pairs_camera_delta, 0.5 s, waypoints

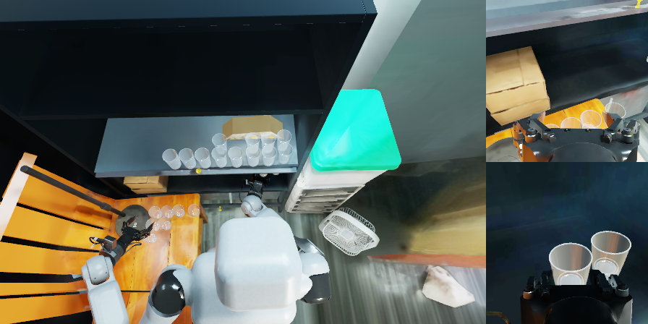R 120 54 1512, 27 -54 80, 95 26 -14, 54. L -454 266 1204, 29 -44 85, 94 30 -17, 88. Camera 1447, -1 -43 -90

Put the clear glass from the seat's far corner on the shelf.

R: position x=+0 y=+1 z=+1 grip=+16
